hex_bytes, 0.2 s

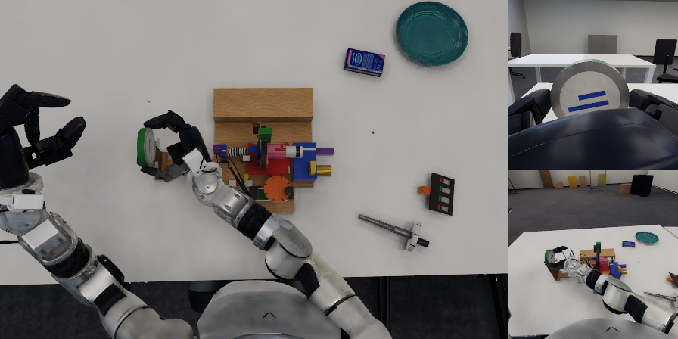R -204 676 199, -100 -10 0, 0 -1 100, 75, tips -23 36 119, -26 126 120, -53 46 56. L -235 443 177, 80 16 57, -17 -87 47, 24, tips 7 67 123, 13 106 121, 51 52 62. Camera 832, 0 98 22, 100 0 0

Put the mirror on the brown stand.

7F17F97FF8008008005C9800800800800800800800800800800800800800800800B0E800800800800800800800800800
